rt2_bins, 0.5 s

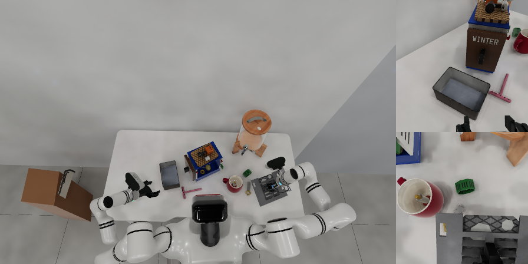R 279 -361 124, 8 10 -99, 34 -94 -6, 14. L 285 268 160, 42 -49 -77, -76 -66 0, 62. Camera -93 44 1396, 50 -1 -87, -3 -100 0

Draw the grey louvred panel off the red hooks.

0 116 88 103 104 172 118 255 128 128 128 128 128 128 0
